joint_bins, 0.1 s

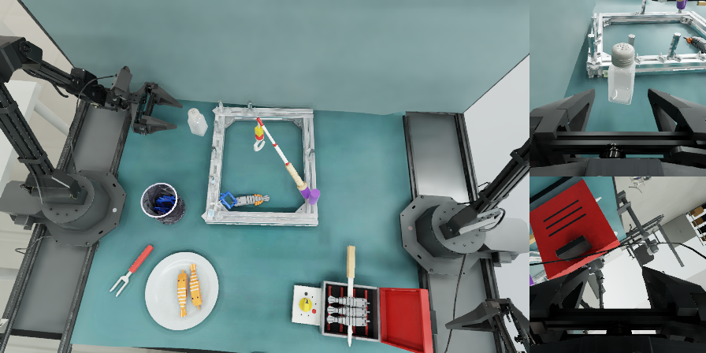R joints 113 -18 47 -58 82 -26, -243 -375 210, -16 83 -53, -87 13 47, 68. L joints 92 26 43 98 -78 -21, 282 274 69, -4 -97 -24, -100 4 2, 66. Camera -175 -21 802, 36 2 -93, 7 -100 1

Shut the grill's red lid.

134 136 128 131 136 126 244 128 128 128 128 128 128 235
